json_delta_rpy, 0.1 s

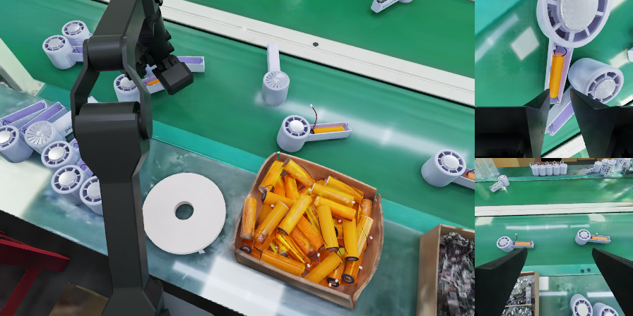R 353 -311 279, 75 0 -66, -1 -100 -2, 86. L 482 544 46, 20 13 -97, 50 84 22, 26. Camera 58 190 614, 43 18 -88, 38 -92 0

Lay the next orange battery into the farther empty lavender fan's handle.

{"left": {"position": {"x": 0.1, "y": -0.5, "z": 4.3}}}
